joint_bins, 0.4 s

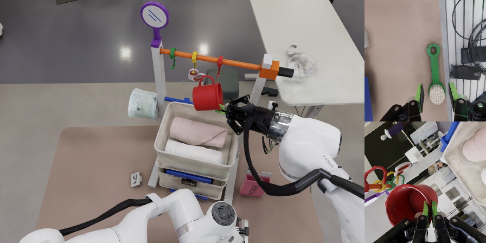R joints 38 -28 -15 -124 69 147 39, 522 -137 511, 51 83 -23, -54 10 -84, 8. L joints -67 7 -1 -117 2 124 22, 212 -118 99, 0 1 -100, -100 2 0, 45. Camera 3 -10 1233, 55 0 -84, -1 -100 0

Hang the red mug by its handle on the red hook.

128 126 131 124 132 140 129 0 128 128 128 128 128 128 128 131
